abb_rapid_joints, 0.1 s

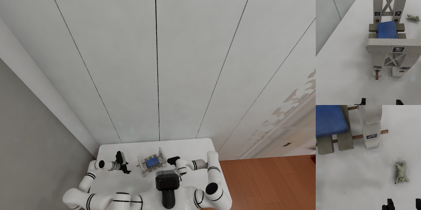R joints 53 97 -146 -115 49 91 86, 208 -101 92, 9 2 -100, 17 -99 0, 46. L joints -11 -59 113 93 -102 -59 65, 297 288 146, 20 -36 -91, -94 -33 -8, 61. Camera -101 45 1355, 66 -3 -75, -8 -100 -2
T_ROB_R: MoveAbsJ [53.3,97.1,-146.4,-115.2,49.4,91.2,86.2], vmax, fine, tool0;
T_ROB_R: g_MoveTo 46.3;
T_ROB_L: MoveAbsJ [-11.0,-58.7,113.3,92.7,-102.1,-58.6,64.9], vmax, fine, tool0;
T_ROB_L: g_MoveTo 61.5;

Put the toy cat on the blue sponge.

T_ROB_R: MoveAbsJ [52.4,97.1,-146.7,-114.7,48.6,90.7,86.7], vmax, fine, tool0;
T_ROB_R: g_MoveTo 46.0;
